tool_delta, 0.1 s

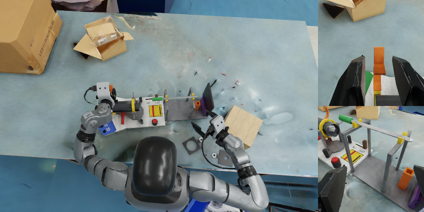R 191 813 285, -63 26 73, 76 0 65, 79. L -203 806 412, -5 48 88, 100 -2 7, 31. Camera 983, 2 92 38, 100 -2 0

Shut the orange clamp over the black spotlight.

R500500500500500500501 L495503512499499502498
